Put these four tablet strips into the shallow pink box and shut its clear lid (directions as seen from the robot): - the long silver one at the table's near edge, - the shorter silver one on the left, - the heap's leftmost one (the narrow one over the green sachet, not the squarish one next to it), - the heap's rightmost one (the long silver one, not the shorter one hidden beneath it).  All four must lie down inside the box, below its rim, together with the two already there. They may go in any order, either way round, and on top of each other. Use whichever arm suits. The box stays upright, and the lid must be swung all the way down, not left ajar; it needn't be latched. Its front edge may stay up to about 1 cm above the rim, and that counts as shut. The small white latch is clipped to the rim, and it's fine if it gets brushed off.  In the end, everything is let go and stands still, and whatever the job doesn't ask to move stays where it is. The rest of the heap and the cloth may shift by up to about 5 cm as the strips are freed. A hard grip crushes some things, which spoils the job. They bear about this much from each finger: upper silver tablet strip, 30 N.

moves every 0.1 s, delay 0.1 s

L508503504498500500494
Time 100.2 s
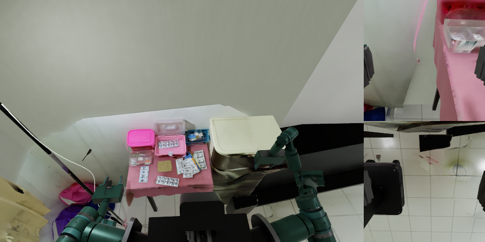C550 R617770383500600502600500505080e653745353 L391780374497536593600498504080e396761234

L516505510496500500494
L523506514494501500500
L528508516493501501500e501519533
L528507516493501501500e501518534
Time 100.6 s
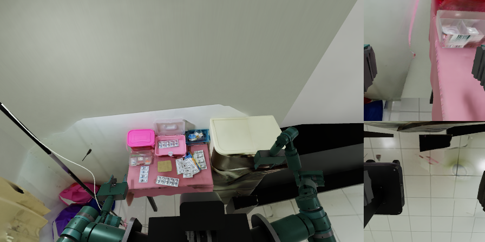C550 R617770383500600502600500505080e653745353 L398783378497544590600497504075e398766241

L527508516492501501500
L529509516492501501500
L530509516492501501500
L520505511494500500500e500510532
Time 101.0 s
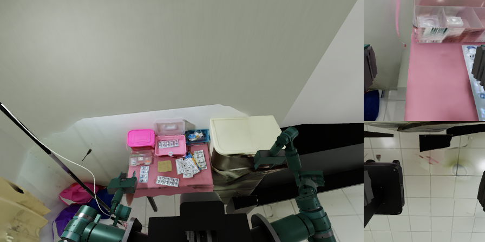C550 R617770383500600502600500505080e653745353 L410788385498554584600498504075e402773257

L519505509493500500500e497509535
L521509510491501502500
L522507510492501501500
L518505508493501500500
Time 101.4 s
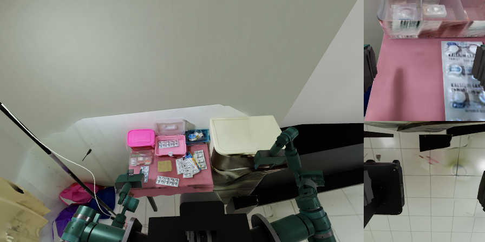C550 R617770383500600502600500505080e653745353 L419791389498564577600499504075e404777272

L510502505496501500500e496502523
L506502503490501501500e496502538
L505504502483501502500
L508501503482501501500
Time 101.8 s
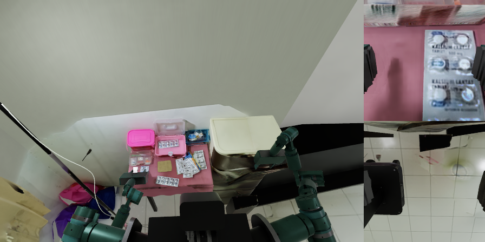C550 R617770383500600502600500505080e653745353 L423794391499575566600499503075e407777285

L507500503482501500500
L504499503491501500500e501494534
L504499502492501501500e497493530
L503502500487501501500
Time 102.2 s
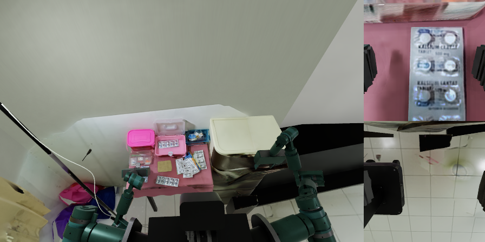C550 R617770383500600502600500505080e653745353 L427795391500587549600499502075e412775305

L503499502489501500500
L503500501488501501500
L503501500486501501500
L502499501491501501500e499490525
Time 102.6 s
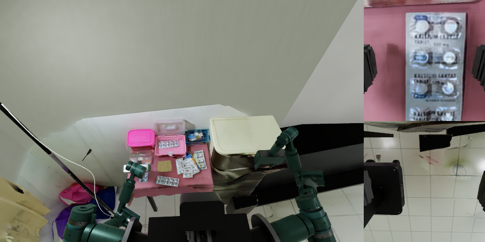C550 R617770383500600502600500505080e653745353 L428796391500595532600499502075e414771317

L502499501494501501500e495493518
L500500500493501501500
L500499501496501500500
L499498501
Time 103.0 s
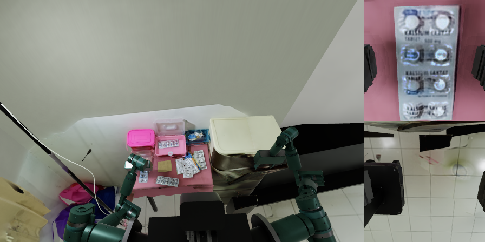C550 R617770383500600502600500505080e653745353 L430797391501598521600499501075e415768325

L498499500
L498499500
hold
hold
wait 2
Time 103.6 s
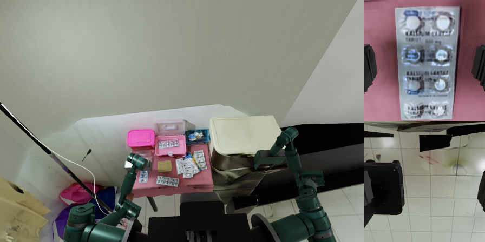C550 R617770383500600502600500505080e653745353 L429797391501598521600499501075e415767325

hold
L500501498
L500502496
L500503495
L500503496
L500503496
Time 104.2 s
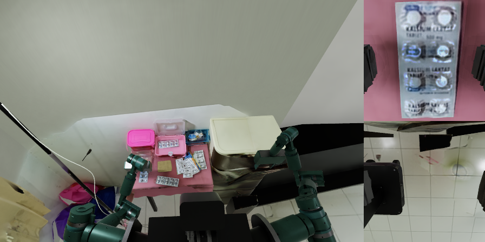C550 R617770383500600502600500505080e653745353 L429797390501598521600499501075e414768324

L500503496
L500503496e492502499
L500503496e491501499
L499502496
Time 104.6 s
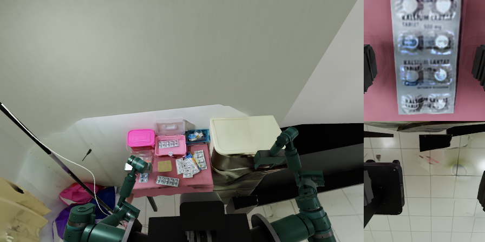C550 R617770383500600502600500505080e653745353 L430798388501598521600499500075e413769323

L500502498
L500504499
L500504500
L500503500
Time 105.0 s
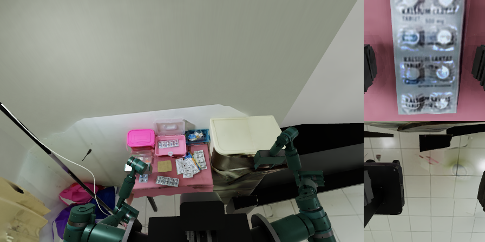C550 R617770383500600502600500505080e653745353 L430799387501598521600499500075e412769322

L500503500
L500504500
L500504500
L500503500e493500501
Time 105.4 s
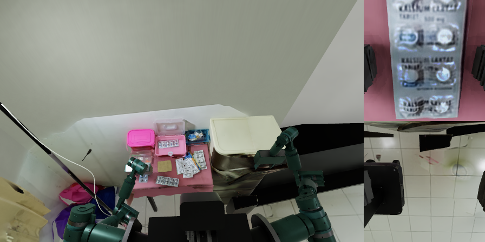C550 R617770383500600502600500505080e653745353 L430801387501598521600499500075e412770321

L500503500e493500502
L499504500
L500500500
L500500500
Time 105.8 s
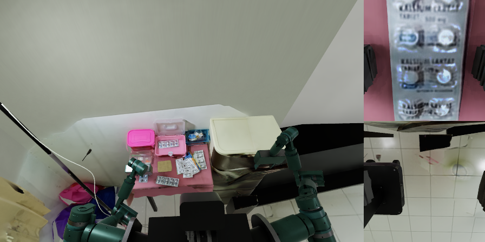C550 R617770383500600502600500505080e653745353 L430801387501598521600499501075e410770321

L500501499
L500499499
L500499499
hold
L500500500500500500495
L500500500500500500495
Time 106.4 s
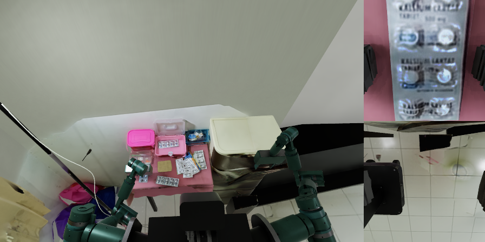C550 R617770383500600502600500505080e653745353 L430801387501598521600499501074e410770321

L500500500500500500494
L500500500500500500494
L500500500500500500494
L500500500500500500494
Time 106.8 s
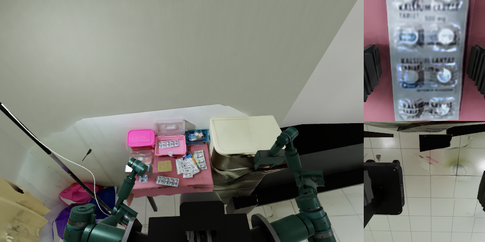C550 R617770383500600502600500505080e653745353 L430801387501598521600499501066e410770321

L500500500500500500494
L500500500500500500494
L500500500500500500494
L500500500500500500494
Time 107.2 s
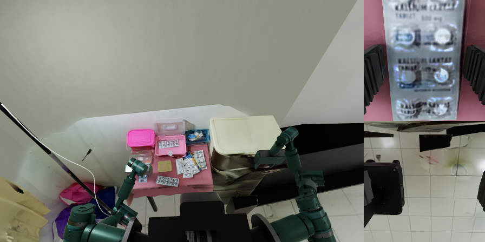C550 R617770383500600502600500505080e653745353 L430801387501598521600499500060e410770321

L500500500500500500495
L500500500500500500495
L500495500500500500507
L500491500
L500481500
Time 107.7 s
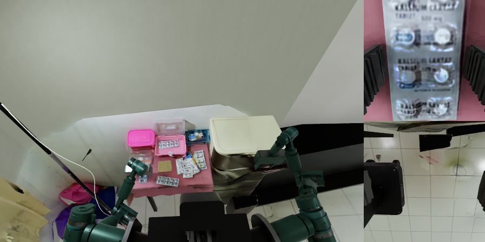C550 R617770383500600502600500505080e653745353 L430801387501598521600499500060e410770322

L500472500
L506467508501508501500
L513465515502516502500
L518463521503518502500
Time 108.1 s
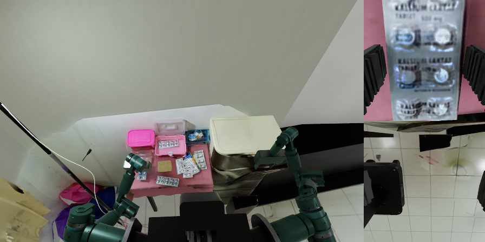C550 R617770383500600502600500505080e653745353 L431789389502598521600500492060e412765330

L522463525503519502500
L513478516502511501500
L502494504
hold
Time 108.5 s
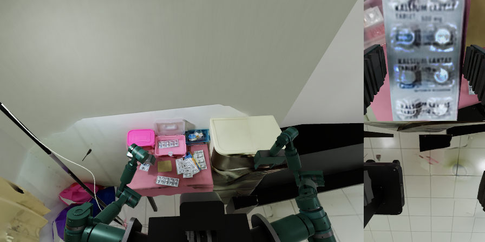C550 R617770383500600502600500505080e653745353 L438777397504597524596503471060e415757341

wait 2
L502500501500501500500e501499501
L507501506500505501500e502497504
L514501512500510501500e504493507
L520500517500515501500e505490510
L524501521501519502500e506488512
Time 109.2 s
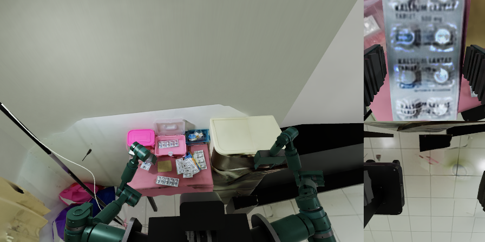C550 R617770383500600502600500505080e653745353 L441778400505597523592504461060e415755342

L527501524502522503500e507486513
L530502526502524503500e508483515
L531502527501525502500e508481516
L531502527502525502500e508479516
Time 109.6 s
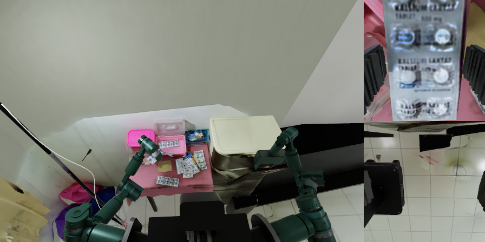C550 R617770383500600502600500505080e653745353 L453779411509597522572509432060e418749348

L530502527503525502500e508479515
L527503526502524502500e509478514
L523502526503522501500e508478513
L520501525504520501500e507479512
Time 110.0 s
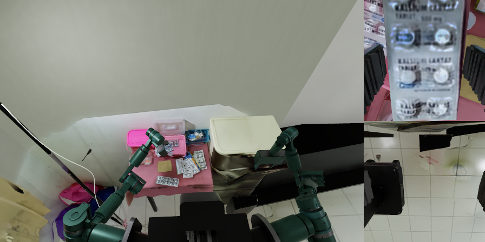C550 R617770383500600502600500505080e653745353 L464781423514597521541513410060e421740355

L517501523503518501500e507479511
L513500521503516501500e506480510
L510499519504513501500e505484508
L507499516503510500500e504487506
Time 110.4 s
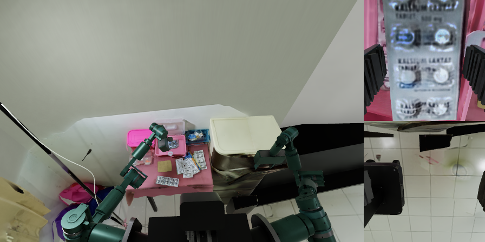C550 R617770383500600502600500505080e653745353 L470782432518596521515518403060e424732359

L504498512502507500500e503490504
L502498507502504500500e502494502
L502499502e501499501
hold
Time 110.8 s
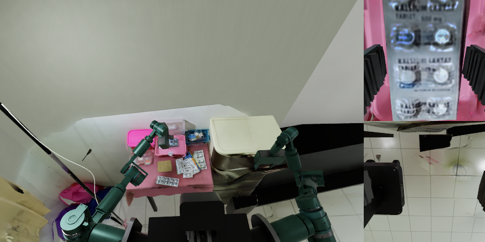C550 R617770383500600502600500505080e653745353 L472781437520595522506521403060e425728361

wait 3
L503515503
L506529507
L505527506
L505521505
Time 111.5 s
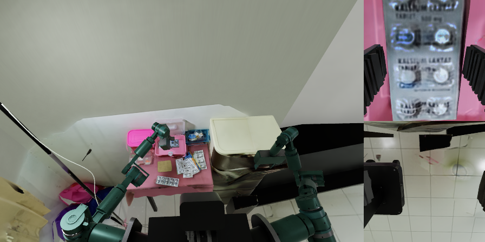C550 R617770383500600502600500505080e653745353 L473789438520595522506522403060e427728360

L505520504
L504514503
L502508502
L501504501500500500514
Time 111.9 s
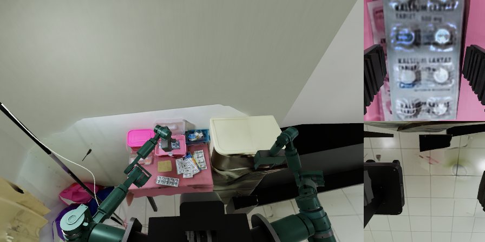C550 R617770383500600502600500505080e653745353 L475796440520595522506522403060e430727360

L501501500499500501510e502495501
hold
hold
hold
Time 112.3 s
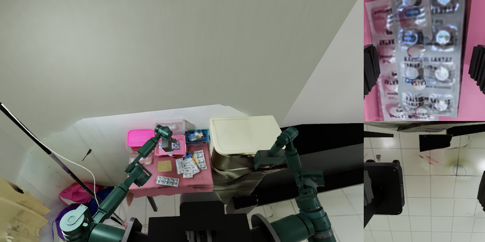C550 R617770383500600502600500505080e653745353 L475797440519596522505521402070e432725360

hold
hold
L498494499
L497489497
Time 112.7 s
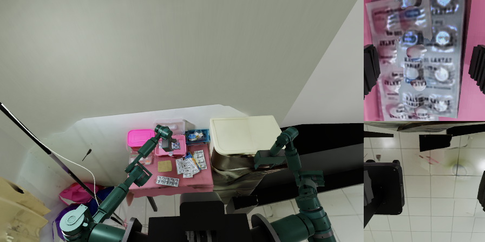C550 R617770383500600502600500505080e653745353 L476796440519596522505521402070e431725360

L495476494
L492465492
L493467487497503500500
L496471484494506500500
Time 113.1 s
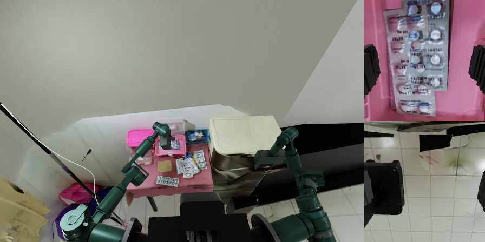C550 R617770383500600502600500505080e653745353 L474785437520596521504520402070e427726361

L498471479493507501500
L498470475493507501500
L497470473493507500500
L496470473493507500500
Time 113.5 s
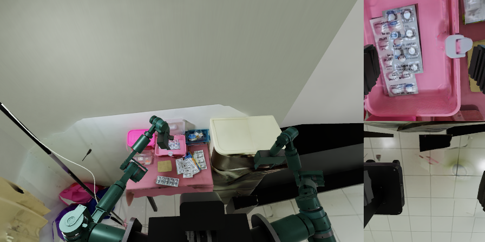C550 R617770383500600502600500505080e653745353 L473772427521597508494510401070e425722364

L498483485496504501500
L500496497
hold
hold
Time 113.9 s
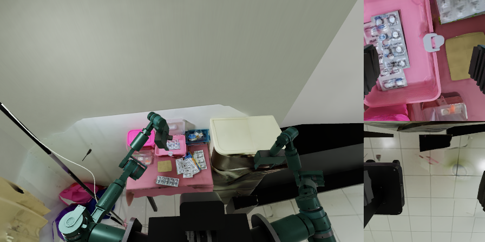C550 R617770383500600502600500505080e653745353 L472766422521598503489505401070e424720365

hold
L500503498e499503499
L500510492e496511497
L500518484e493522493
L499526476499500501500e490530489
L498532467498501501500e488536485
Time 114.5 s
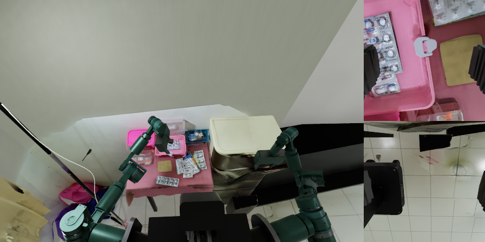C550 R617770383500600502600500505080e653745353 L473771417521598503489505401070e422726362

L497535459e485541480
L497536453498502501500e483542476
L496534448498502501500e483539474
L495530446498502500500e482537472
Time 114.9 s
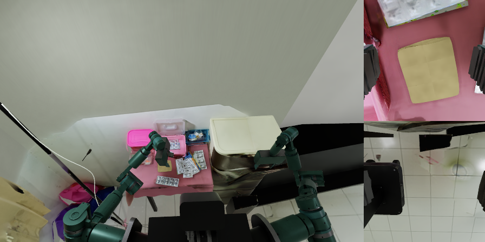C550 R617770383500600502600500505080e653745353 L473785399520598500487503401070e417743353

L494526448497503499500e483532473
L495520454497502499500e485526476
L496514464e489518481
L497508479e494510489
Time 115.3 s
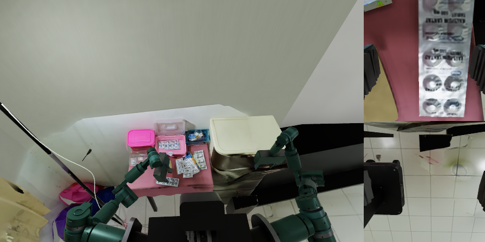C550 R617770383500600502600500505080e653745353 L472794378521598497484500401070e410755343

L498503492e498504496
L499501499
hold
hold
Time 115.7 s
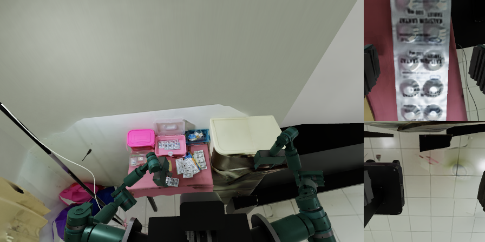C550 R617770383500600502600500505080e653745353 L472796374521598496484499401070e409758340

hold
L498501500
L496502501
L496503502
L498502501
L497502501
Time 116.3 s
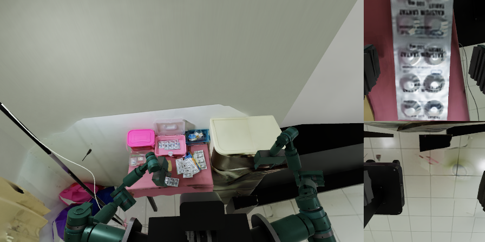C550 R617770383500600502600500505080e653745353 L470797374521598496484499401070e408758340

L496502502
L496502502
L497501501
L497502501
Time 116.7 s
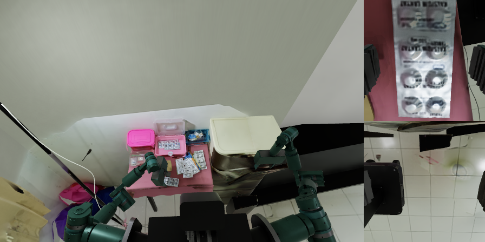C550 R617770383500600502600500505080e653745353 L468797375521598496484500401070e407758340

L497503501
L496502501
L497501501
L497502501
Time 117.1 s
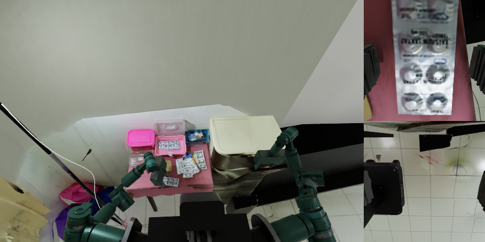C550 R617770383500600502600500505080e653745353 L467798375521598496484500401070e405758339

L496502501
L496502501
L498502501
L499502500
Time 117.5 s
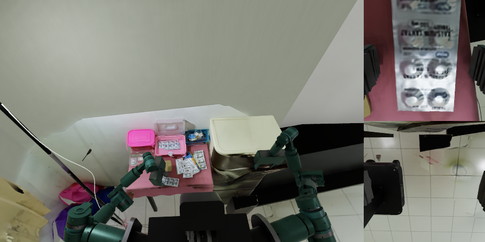C550 R617770383500600502600500505080e653745353 L465799376521598496484500401070e404759339

L500503500
L500504500
L500504500
L500503500
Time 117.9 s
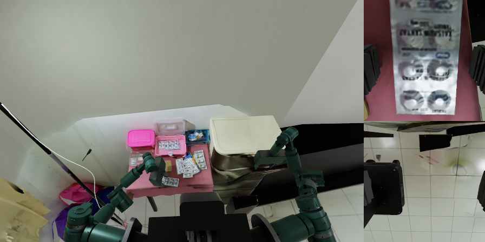C550 R617770383500600502600500505080e653745353 L465800376521598496484499401070e404759339

L500503500
L500504500
L500504500
L500503500
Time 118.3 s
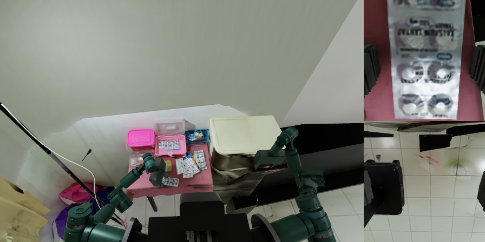C550 R617770383500600502600500505080e653745353 L465802376521598496484499401070e403760338

L500500500
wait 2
L500499499
L500498499
hold
L500500500500500500495
L500500500500500500495
L500500500500500500494
L500500500500500500494
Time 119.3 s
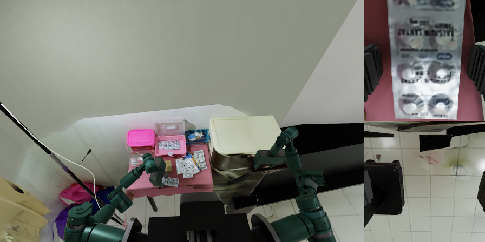C550 R617770383500600502600500505080e653745353 L465802376521598496484500401066e403760338

L500500500500500500494
L500500500500500500494
L500500500500500500494
L500500500500500500494
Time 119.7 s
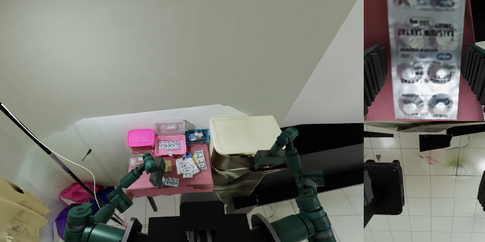C550 R617770383500600502600500505080e653745353 L465802376521598496484500401058e403760338

L500500500500500500494
L500500500500500500494
L500500500500500500495
L500500500500500500495
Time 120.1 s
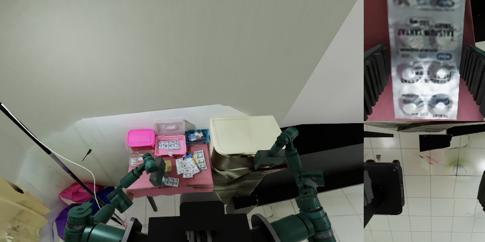C550 R617770383500600502600500505080e653745353 L465802376521598496484500401055e403760338

L500496500500500500507
L500491500
L500481500
L500472500
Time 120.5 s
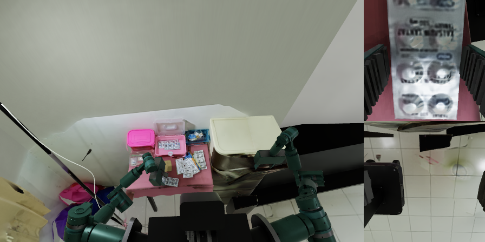C550 R617770383500600502600500505080e653745353 L465799375521598496484499401055e404759339

L502467510504496499500
L504465519509492499500
L507464527510491499500
L508464533510491499500
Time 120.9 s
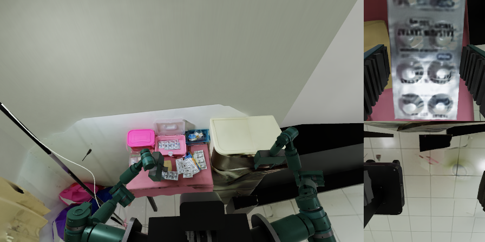C550 R617770383500600502600500505080e653745353 L466785381521598506492507401055e407754344

L505479520506495500500
L501494505
hold
hold
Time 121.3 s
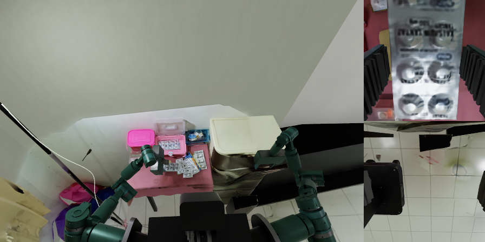C550 R617770383500600502600500505080e653745353 L467777388521597514499515401055e409750348

hold
L501501502e500500500
L504501510e502497503
L506500521500499499500e505493506
L508500531501498498500e507490508
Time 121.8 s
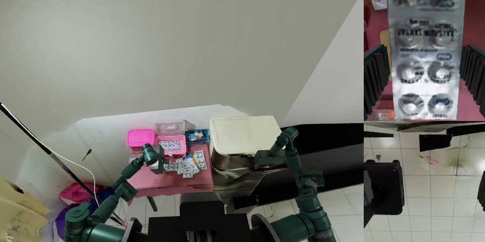C550 R617770383500600502600500505080e653745353 L468778391520597513499514401055e410749349

L509500538e508486511
L508500543501498499500e510483513
L506501547502497499500e511482512
L503502548502497499500e511481512
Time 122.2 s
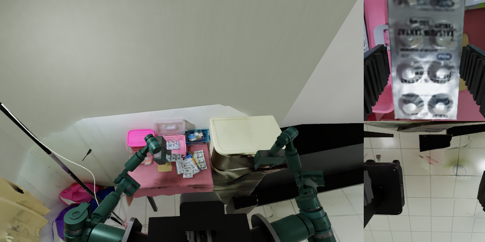C550 R617770383500600502600500505080e653745353 L470779408522596515502515401055e414743354

L500502546502498499500e510480512
L498502543503498500500e510479511
L495502539503498501500e510480510
L494502533e509482508
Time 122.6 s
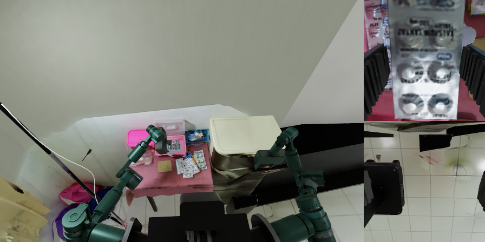C550 R617770383500600502600500505080e653745353 L469781427521596519505519402055e418735359

L494502527502499501500e508484507
L495501519e505489504
L497500511e503493503
L499500504e501497501
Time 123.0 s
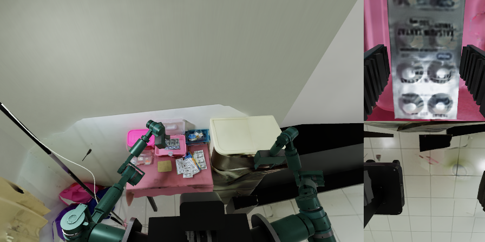C550 R617770383500600502600500505080e653745353 L466782438520596522506521402055e421729362

hold
hold
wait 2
L503514504
L506528507
